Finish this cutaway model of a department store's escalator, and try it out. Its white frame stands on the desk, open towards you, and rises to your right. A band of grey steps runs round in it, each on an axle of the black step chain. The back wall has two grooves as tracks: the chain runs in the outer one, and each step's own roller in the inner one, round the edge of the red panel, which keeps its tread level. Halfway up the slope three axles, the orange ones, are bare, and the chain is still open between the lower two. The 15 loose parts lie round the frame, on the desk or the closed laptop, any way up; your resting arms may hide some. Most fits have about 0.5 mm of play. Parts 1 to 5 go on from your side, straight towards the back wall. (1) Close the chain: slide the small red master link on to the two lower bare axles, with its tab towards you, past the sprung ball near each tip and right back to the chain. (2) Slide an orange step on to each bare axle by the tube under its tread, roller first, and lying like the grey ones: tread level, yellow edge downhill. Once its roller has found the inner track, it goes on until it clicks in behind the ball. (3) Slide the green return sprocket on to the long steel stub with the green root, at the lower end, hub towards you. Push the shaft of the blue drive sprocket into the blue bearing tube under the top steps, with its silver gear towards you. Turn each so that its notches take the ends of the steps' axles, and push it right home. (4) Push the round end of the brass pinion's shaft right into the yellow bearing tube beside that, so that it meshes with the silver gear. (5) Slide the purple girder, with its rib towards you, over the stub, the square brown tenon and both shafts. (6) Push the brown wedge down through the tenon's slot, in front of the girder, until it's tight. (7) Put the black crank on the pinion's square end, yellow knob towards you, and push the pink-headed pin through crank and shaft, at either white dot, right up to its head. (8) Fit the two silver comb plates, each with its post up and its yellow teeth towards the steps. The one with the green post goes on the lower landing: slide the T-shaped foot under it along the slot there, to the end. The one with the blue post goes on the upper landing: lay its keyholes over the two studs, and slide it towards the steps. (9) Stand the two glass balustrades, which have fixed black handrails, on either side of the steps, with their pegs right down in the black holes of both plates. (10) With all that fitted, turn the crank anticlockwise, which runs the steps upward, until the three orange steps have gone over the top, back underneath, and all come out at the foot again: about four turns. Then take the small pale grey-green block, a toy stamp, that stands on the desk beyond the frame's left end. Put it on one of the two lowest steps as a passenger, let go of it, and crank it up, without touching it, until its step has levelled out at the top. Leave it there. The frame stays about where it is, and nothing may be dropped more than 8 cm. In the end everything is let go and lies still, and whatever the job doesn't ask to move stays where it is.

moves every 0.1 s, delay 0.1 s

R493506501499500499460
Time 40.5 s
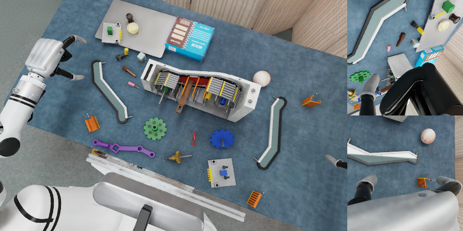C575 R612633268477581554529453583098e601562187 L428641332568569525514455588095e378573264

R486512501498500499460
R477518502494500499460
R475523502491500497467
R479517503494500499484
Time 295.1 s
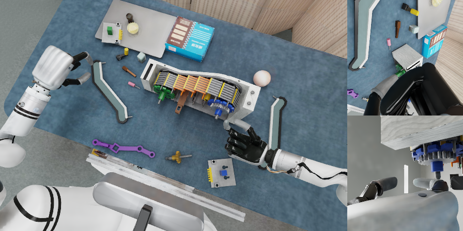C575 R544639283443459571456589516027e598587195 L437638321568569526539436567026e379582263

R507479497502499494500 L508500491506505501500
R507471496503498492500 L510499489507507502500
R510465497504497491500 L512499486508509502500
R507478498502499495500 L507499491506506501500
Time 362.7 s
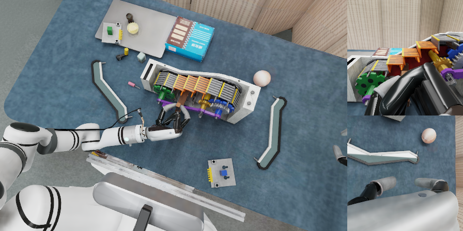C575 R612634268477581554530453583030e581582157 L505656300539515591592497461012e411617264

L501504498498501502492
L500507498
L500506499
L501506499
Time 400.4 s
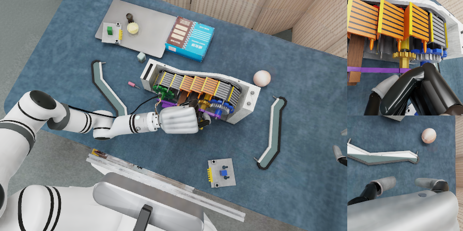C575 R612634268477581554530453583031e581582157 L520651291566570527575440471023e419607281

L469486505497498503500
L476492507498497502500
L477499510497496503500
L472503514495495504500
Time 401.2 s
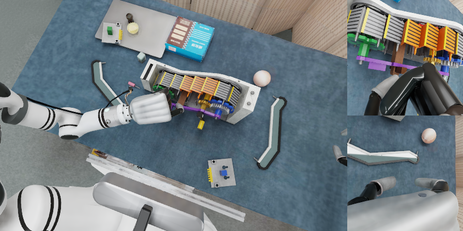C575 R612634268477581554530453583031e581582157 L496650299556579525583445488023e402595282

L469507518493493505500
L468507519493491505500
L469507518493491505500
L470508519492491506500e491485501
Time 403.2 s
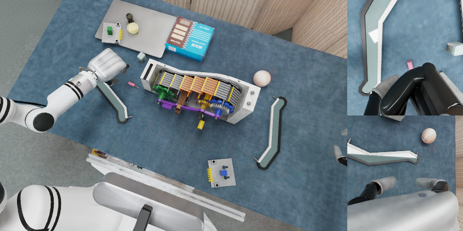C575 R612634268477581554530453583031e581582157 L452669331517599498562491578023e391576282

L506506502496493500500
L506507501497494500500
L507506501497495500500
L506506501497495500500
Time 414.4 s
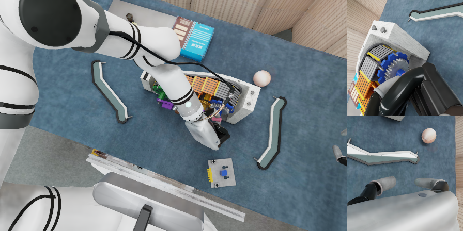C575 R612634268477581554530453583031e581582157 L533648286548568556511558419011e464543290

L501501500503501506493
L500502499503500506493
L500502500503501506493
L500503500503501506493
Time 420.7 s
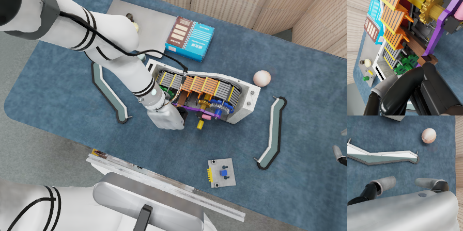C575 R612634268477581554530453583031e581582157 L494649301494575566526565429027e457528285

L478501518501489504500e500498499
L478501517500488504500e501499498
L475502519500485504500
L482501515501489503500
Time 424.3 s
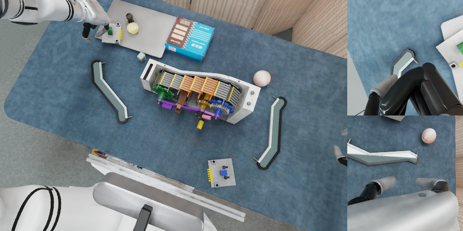C575 R612634268477581554530453583031e581582157 L428655363478592467554540574027e435546298

L494506516504484490500
L495507516504484490500
L496507515503484489500
L497508515503485489500
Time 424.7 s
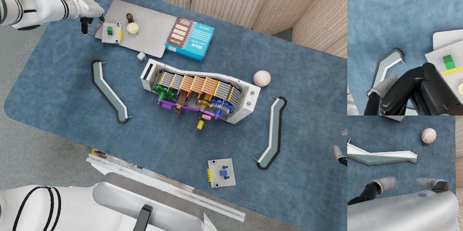C575 R612634268477581554530453583031e581582157 L427657370499595470541528587027e431551299

L498509514504485489500
L500511514504485488500
L502511514504485487500
L502512514504486487500
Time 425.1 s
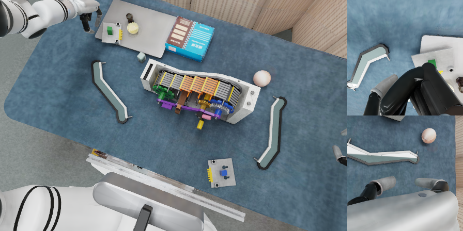C575 R612634268477581554530453583031e581582157 L427660377520596479525516596027e428558300

L503511512504488488500
L502510510504490490500
L502508509503491492500
L501505504501495495500
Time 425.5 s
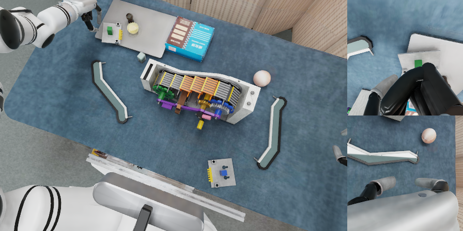C575 R612634268477581554530453583031e581582157 L428664382537592489512507599027e427566300

L500504503501497496500e494507499
L500504504502496496500
L500506505502495495500
L502505505501495495500
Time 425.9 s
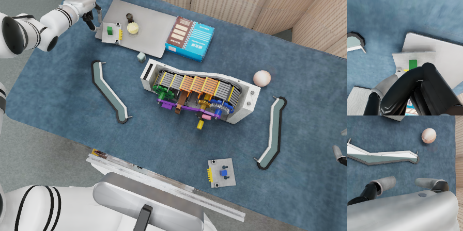C575 R612634268477581554530453583031e581582157 L429665384543590493507504600027e426569300

L501505505501495495500
L500504503501497496500
L498504500
L499502499
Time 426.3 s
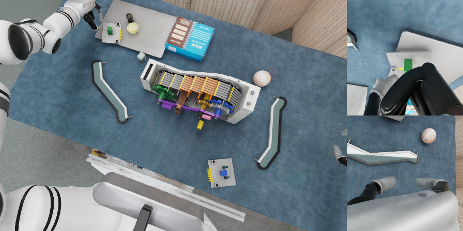C575 R612634268477581554530453583031e581582157 L429667385547588497503502600027e425573299

hold
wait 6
L504508503501497497500
L508514505502496495500
L507515502501497496500
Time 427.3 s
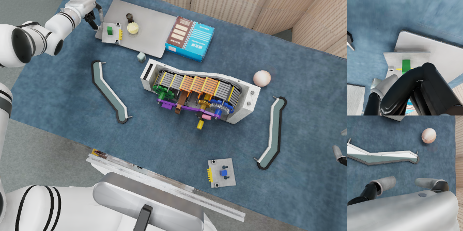C575 R612634268477581554530453583031e581582157 L431669386551586500500500600027e426576299

L505513500
L505510500
L505510499
L503507500
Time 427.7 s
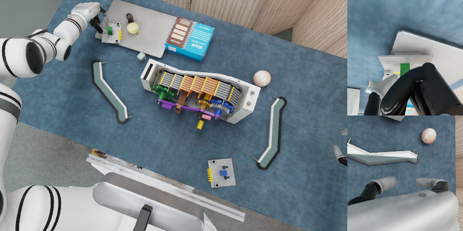C575 R612634268477581554530453583031e581582157 L433674387552586501499500600027e427582297

L503506500
L503506500
L503507499
L502505499500500500493
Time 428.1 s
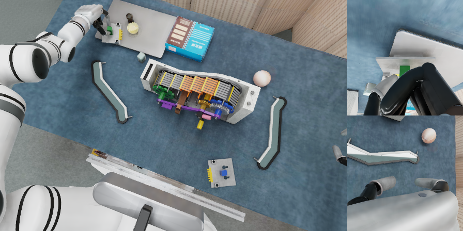C575 R612634268477581554530453583031e581582157 L434676387552586501499500600027e427585297

L501503500500500500493
L500502501500500500492
L500502500500500500493
L500502499500500500480
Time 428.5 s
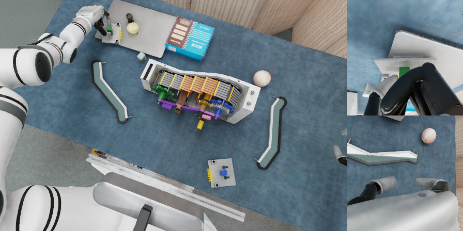C575 R612634268477581554530453583031e581582157 L435677387552585501499500600020e427587296

L500501500500500500482
L500500500500500500486
L500500500500500500486
L500500500500500500486
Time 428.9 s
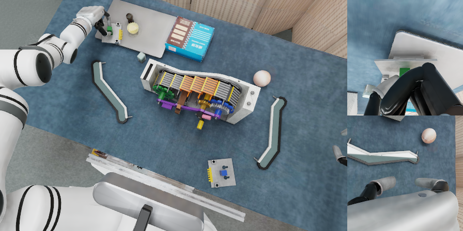C575 R612634268477581554530453583031e581582157 L435677387552585501499499600018e428585297

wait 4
L500491500
L500482500
L502468498
L505458495501501499490
L510454486501503498490
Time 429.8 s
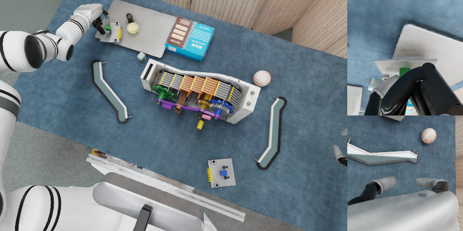C575 R612634268477581554530453583031e581582157 L436668383552585499499502600018e429572299

L514454478502505498490
L517458472501505498490
L517460470501505498490e493454493
L517470471501505498490e490465493
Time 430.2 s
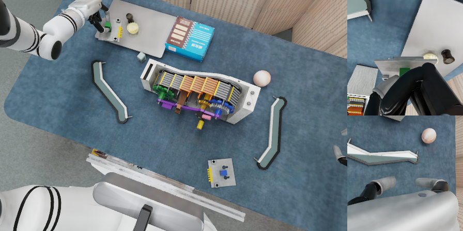C575 R612634268477581554530453583031e581582157 L441654373554584495506502600018e429555300

L517479473501504497490
L516484474501505498490
L515487473501505498490
L515490472501505498490
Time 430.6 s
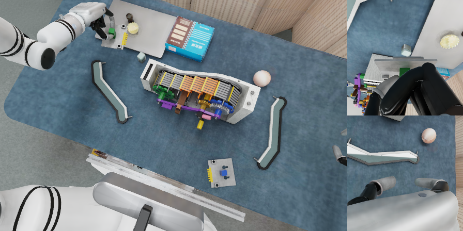C575 R612634268477581554530453583031e581582157 L449646359556583491513502599018e427544297

L514493472501504498490
L515495472501504498490
L515496471500505498490e492499499
L515497472500505498490e491501499
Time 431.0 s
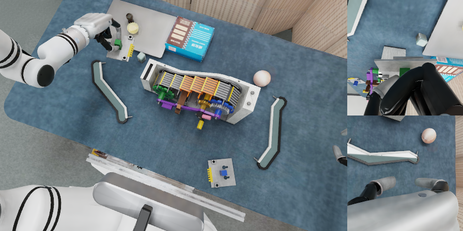C575 R612634268477581554530453583031e581582157 L456646346556582486521502598018e427543297

L515498473501504497490
L516499471501504497490
L516501469500505497490
L516502470499505498490
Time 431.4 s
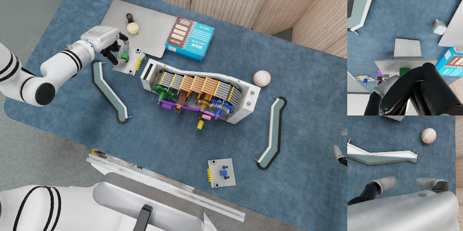C575 R612634268477581554530453583031e581582157 L463645334558579483527501596018e425545297

L516504470499504498490
L516504470500504497490e496517504
L514505472500504498490e494520504
L512505476500503498490
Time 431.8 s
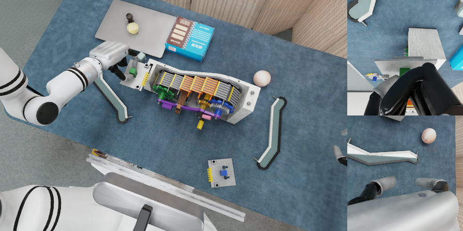C575 R612634268477581554530453583031e581582157 L469648322558578479533501594018e425550299

L511504480500503498490
L507503489
L506503492500501498490
L506503491500501499490
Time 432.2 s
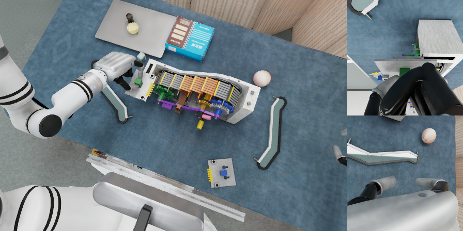C575 R612634268477581554530453583031e581582157 L472649316559577477536500593018e425556300

L506503490500502499490
L505502493
L503501496
L502503500
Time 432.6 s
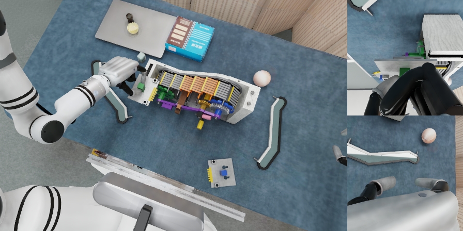C575 R612634268477581554530453583031e581582157 L475651313560576475538500593018e426560300

L502505503
L501506505
L501505504
L501503503
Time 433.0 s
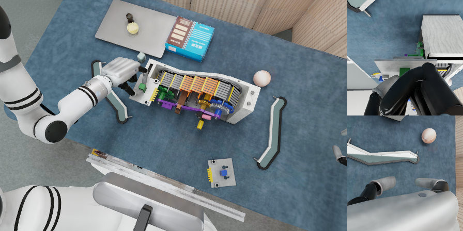C575 R612634268477581554530453583031e581582157 L475653314559577476538500593017e426561300

hold
hold
hold
L501501502
L501503503
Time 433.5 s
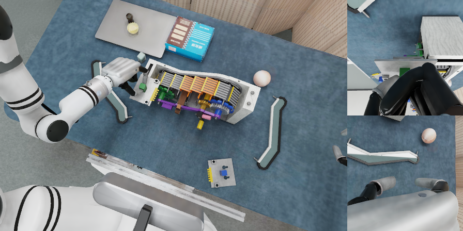C575 R612634268477581554530453583031e581582157 L475653315560577476538500593017e426562300

L500503502
L500502501
L500502500
L500502500
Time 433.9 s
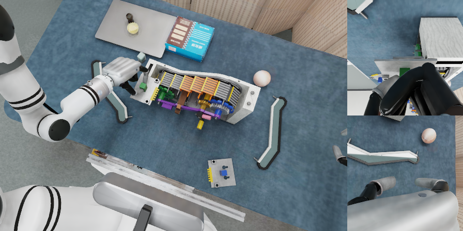C575 R612634268477581554530453583031e581582157 L475654315560577476538500593017e427562300

L500502500
L500502501
L500500500
L500500500
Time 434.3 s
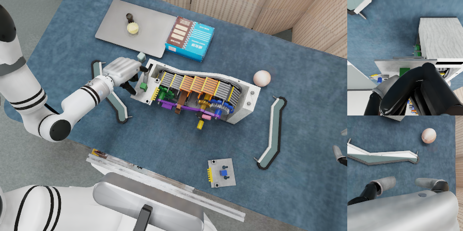C575 R612634268477581554530453583031e581582157 L476655315560576476538499593017e427563300

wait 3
L499500501
L500500502
L501500503
L501500504
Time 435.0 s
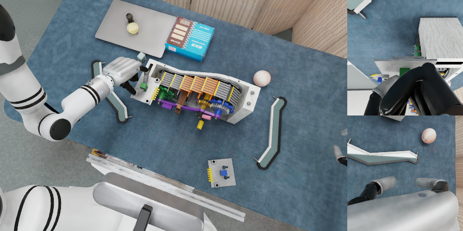C575 R612634268477581554530453583031e581582157 L476654316560576476538500593017e427562300

L501500504
L500500504
L500500500
hold
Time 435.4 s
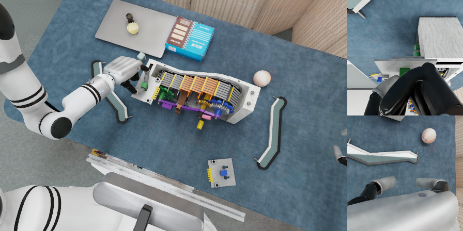C575 R612634268477581554530453583031e581582157 L476655316560576475538500593017e427562300

hold
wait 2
L500499502
L499499503
L499499503
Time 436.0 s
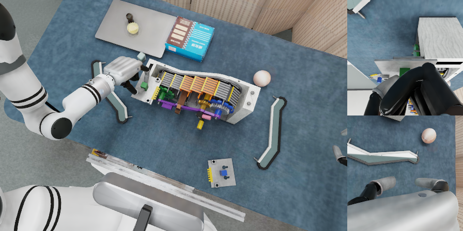C575 R612634268477581554530453583031e581582157 L476655316560576475538500593017e427562300

L499500503
L500500503
L500499503
L499499503
L499500503
L499500503
L500499503
L499499501
L498498500
L498498500
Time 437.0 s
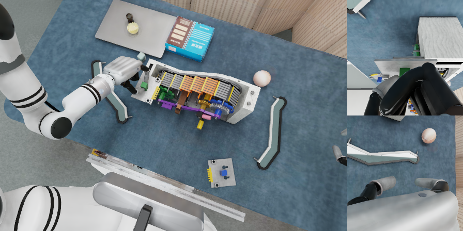C575 R612634268477581554530453583031e581582157 L476654316560576476538500593017e427562300

hold
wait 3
L500500501
L501500502
L502500502
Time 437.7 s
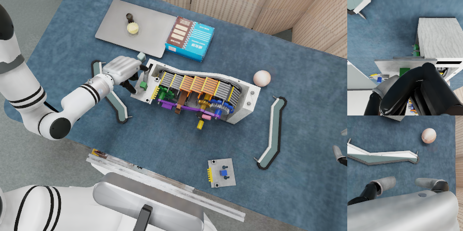C575 R612634268477581554530453583031e581582157 L476654316560576476538500593017e427561300

L502499503
L502499504
L502499505
L502499506
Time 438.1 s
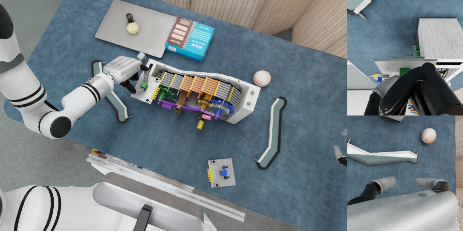C575 R612634268477581554530453583031e581582157 L476654316559576475538501593017e427561300

L500500500500500500490
L500500500
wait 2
L501500501
L501499502501500499490
L501499502
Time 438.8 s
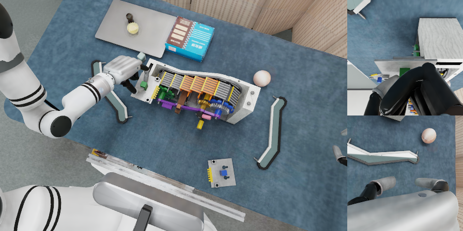C575 R612634268477581554530453583031e581582157 L476654317559576475538501593017e427561300

L501499502
L501499502
L501499502
L501499502
L501499502
L501499502
L501499502
L500498500
L498498499
L499498499
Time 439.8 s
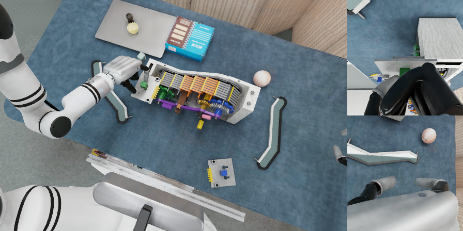C575 R612634268477581554530453583031e581582157 L476654316560576475538500593017e427561300

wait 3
L500500500
L500500501
L501500502
L501500503
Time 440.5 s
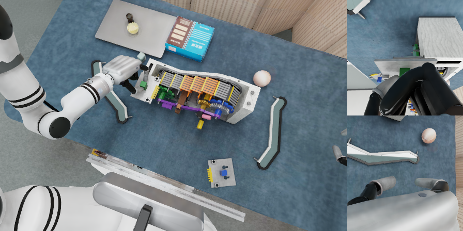C575 R612634268477581554530453583031e581582157 L476654316560576475538500592017e427561300

L502500504
L502499504
L502498505
L500500500500500500490
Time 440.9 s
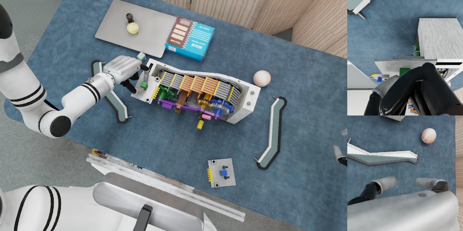C575 R612634268477581554530453583031e581582157 L476654317560576475538501592017e427561300

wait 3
L501498502
L501497503502500499490
L501498502
L501498502
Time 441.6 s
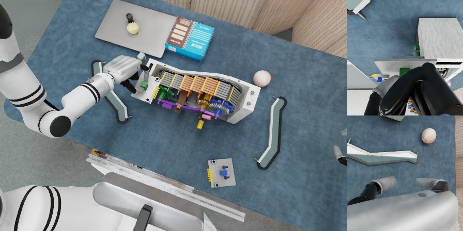C575 R612634268477581554530453583031e581582157 L476654317560576475538500592017e427561300

L501498502
L501498502
L501498502
L501498502
L501499502
L500499502
L499499499
L499499496
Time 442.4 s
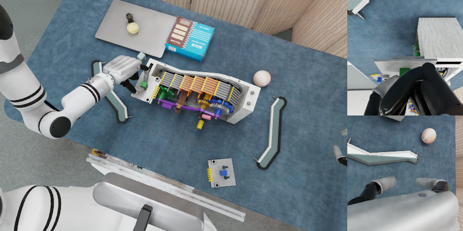C575 R612634268477581554530453583031e581582157 L476654317560576476538499592017e427562300

L500501496
L501503496
L501504496
L500503497
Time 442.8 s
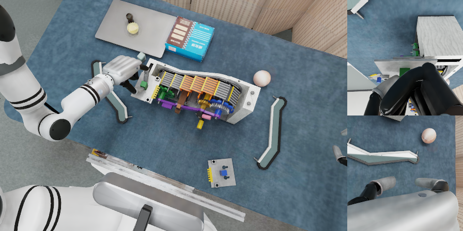C575 R612634268477581554530453583031e581582157 L476654316560576477538498592017e427563300

L500503497
L500503497
L500503497
L500503497
L499502498
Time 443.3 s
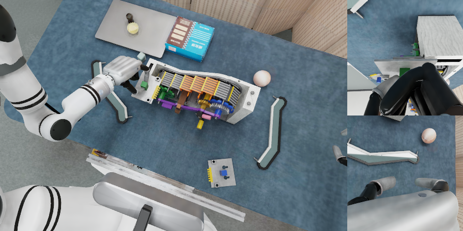C575 R612634268477581554530453583031e581582157 L476654316560576477538498592017e427563300

L499501499
hold
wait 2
L500500501
L501500502
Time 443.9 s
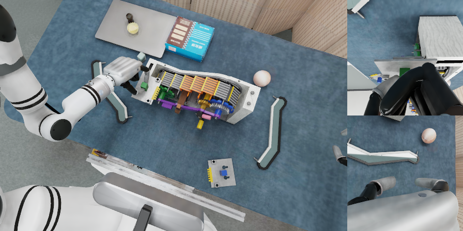C575 R612634268477581554530453583031e581582157 L476654316560576476538499592017e427563300

L501500503
L501500503
L502500503
L502499503
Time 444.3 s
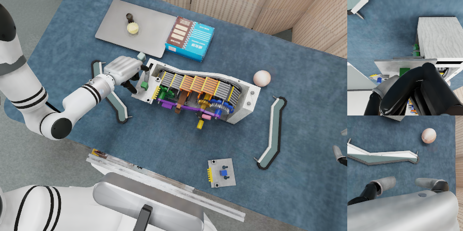C575 R612634268477581554530453583031e581582157 L476655316560576476538499592017e427562300

L500500500
hold
hold
hold
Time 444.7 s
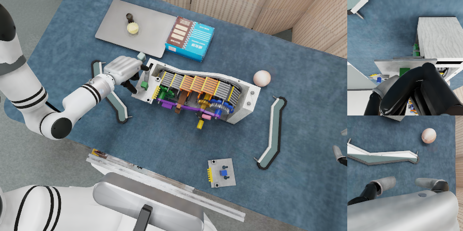C575 R612634268477581554530453583031e581582157 L476655317560576476538499593017e427562300

L501500501
L502500502500500501490
L502500502
L500500500
L500500500
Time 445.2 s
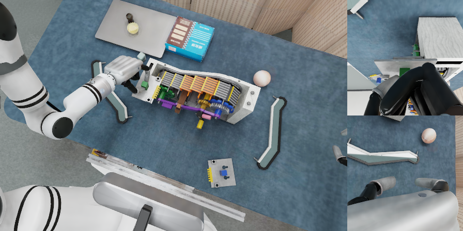C575 R612634268477581554530453583031e581582157 L476655317560577476538499593017e428562300

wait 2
L501500501
L500500500
hold
L500499500
L500499500
hold
L501500502
L501500502
L500499501
L500500500
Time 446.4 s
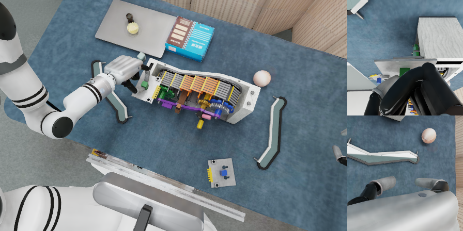C575 R612634268477581554530453583032e581582157 L477655317560577476538499593017e427562300

hold
hold
hold
L500500501
L501500502
L501500503
L500500500
hold
hold
hold
L501500501
L501500502
L501500502
L500500500
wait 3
L499500499
L499500497
L498500496
L498501495
L497501497
L496501499
